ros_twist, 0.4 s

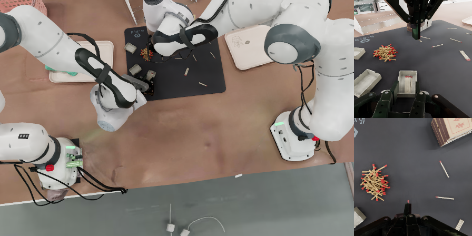R 404 22 63, -1 1 -100, -4 -100 -1, 1. L 307 99 17, 74 -45 -50, -52 -85 0, 32. Camera -163 3 1040, 25 -2 -97, -11 -99 -1

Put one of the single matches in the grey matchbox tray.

right_twist: {linear: {x: -0.110, y: 0.097, z: -0.008}, angular: {x: 0.00, y: -0.01, z: -1.17}}
right_gripper: {position: 0.000}
left_twist: {linear: {x: 0.000, y: 0.000, z: 0.000}, angular: {x: 0.00, y: 0.00, z: 0.00}}
left_gripper: {position: 0.031}
